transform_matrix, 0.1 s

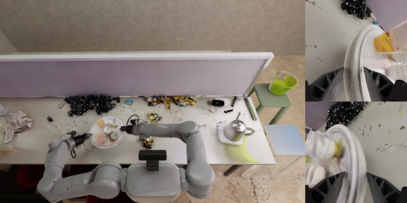R 431 238 106, 31 71 -63, 17 -69 -70, 35. L 376 463 110, 61 -49 -63, 17 -69 71, 33. Camera -171 -14 1333, 57 2 -82, 1 -100 -2
right matrix: 0.935 0.168 0.313 0.431 -0.115 -0.691 0.714 0.238 0.336 -0.704 -0.626 0.106; gripper: 0.035
left matrix: 0.775 0.173 0.607 0.376 0.537 -0.687 -0.490 0.463 0.333 0.706 -0.625 0.110; gripper: 0.033

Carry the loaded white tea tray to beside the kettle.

right matrix: 0.937 0.159 0.312 0.429 -0.122 -0.686 0.717 0.231 0.329 -0.710 -0.623 0.115; gripper: 0.000
left matrix: 0.780 0.170 0.602 0.376 0.531 -0.687 -0.495 0.453 0.330 0.706 -0.627 0.116; gripper: 0.000
